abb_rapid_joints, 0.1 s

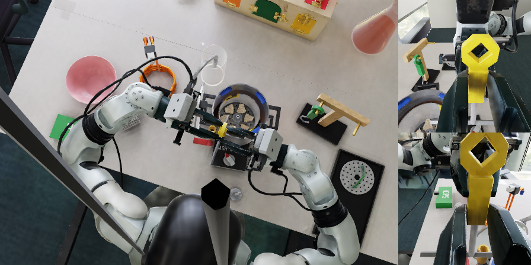R joints -49 -51 28 -23 64 23 40, 232 29 231, -3 100 -5, 100 3 1, 16. L joints -41 62 -3 -24 -69 39 -54, 231 39 253, 3 -99 -11, -100 -3 -1, 16. Camera 87 24 936, 18 7 -98, 38 -92 0
T_ROB_R: MoveAbsJ [-48.7,-51.5,27.9,-22.8,63.6,22.6,40.4], vmax, fine, tool0;
T_ROB_R: g_MoveTo 15.6;
T_ROB_L: MoveAbsJ [-41.3,62.1,-3.4,-23.6,-69.2,39.2,-53.7], vmax, fine, tool0;
T_ROB_L: g_MoveTo 15.6;

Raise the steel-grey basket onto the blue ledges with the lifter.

T_ROB_R: MoveAbsJ [-48.7,-51.5,27.8,-22.8,63.6,22.6,40.5], vmax, fine, tool0;
T_ROB_R: g_MoveTo 0.0;
T_ROB_L: MoveAbsJ [-41.4,62.1,-3.3,-23.9,-69.0,38.9,-53.6], vmax, fine, tool0;
T_ROB_L: g_MoveTo 0.0;
